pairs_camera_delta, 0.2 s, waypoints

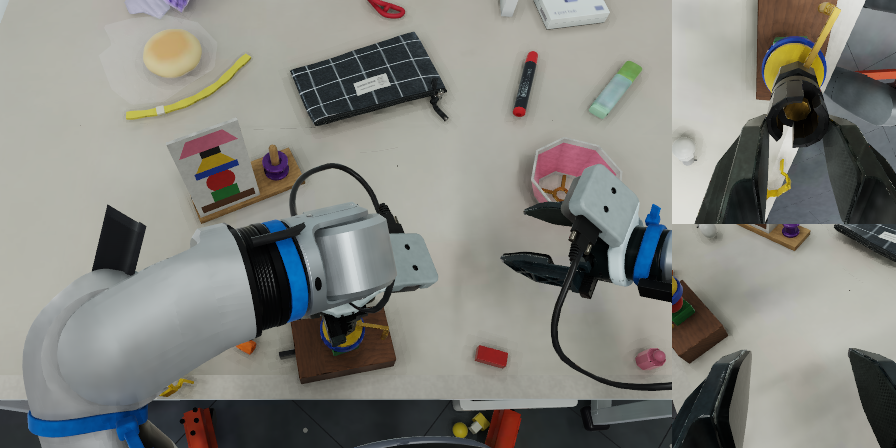R 193 13 549, -71 -13 70, 51 -78 37, 59. L 0 88 536, -2 44 90, 29 86 -41, 28. Camera 671, 0 -44 -90

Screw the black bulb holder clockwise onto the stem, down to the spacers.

R: position x=+0 y=+0 z=+0 grip=+1 | L: position x=+2 y=-2 z=+0 rotation rx=+0.4 ry=+3.9 rz=+7.9 grip=-28
